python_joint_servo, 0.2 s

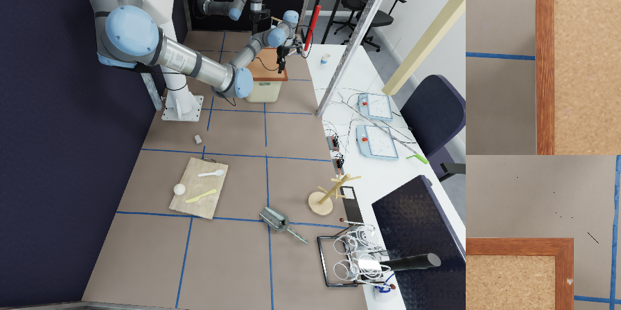R joints 47 -11 54 -92 124 54, 650 85 292, -1 12 -99, 5 -99 -12, 87. L joints -68 -101 -118 -79 -137 -38, 490 454 298, 1 -13 -99, 4 -99 13, 87. Camera 425 -1094 1037, -3 56 -83, 100 6 0
right.servo_j([0.820, -0.188, 0.943, -1.599, 2.162, 0.947])
right.gripper.move(0.087)
left.servo_j([-1.191, -1.767, -2.054, -1.377, -2.399, -0.655])
left.gripper.move(0.087)

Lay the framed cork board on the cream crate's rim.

right.servo_j([0.824, -0.192, 0.948, -1.605, 2.163, 0.946])
right.gripper.move(0.088)
left.servo_j([-1.197, -1.768, -2.055, -1.371, -2.401, -0.649])
left.gripper.move(0.088)
